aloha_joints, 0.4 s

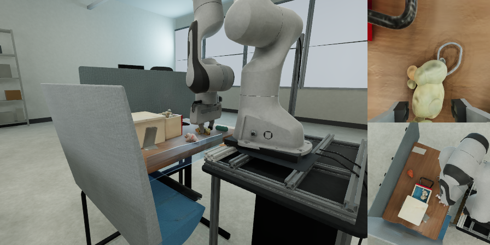R joints -17 26 5 -173 9 196 19, 239 -61 25, -4 1 -100, 10 -100 -1, 48. Camera -238 576 229, 68 -70 -22, -72 -70 0
[-0.295, 0.455, 0.086, -3.013, 0.149, 3.420, 0.329, 0.61]

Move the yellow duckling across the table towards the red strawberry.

[-0.298, 0.494, 0.091, -2.997, 0.147, 3.441, 0.326, 0.42]
